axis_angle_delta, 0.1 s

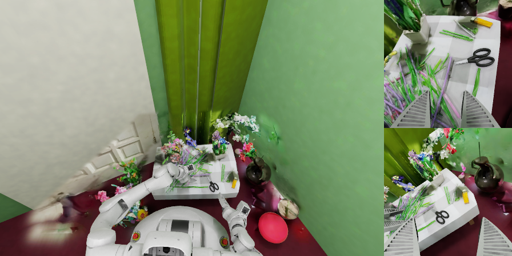R 347 -262 202, 76 2 -65, -30 -87 -38, 119. L 536 -50 87, 35 -39 -85, -91 -37 -20, 62. Camera -58 -68 1353, 62 3 -79, 5 -100 1

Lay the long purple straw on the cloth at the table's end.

left position: 1.4 -1.6 0.1; rotation: 0.39 0.16 -0.91 3.0; gripper: 6.2
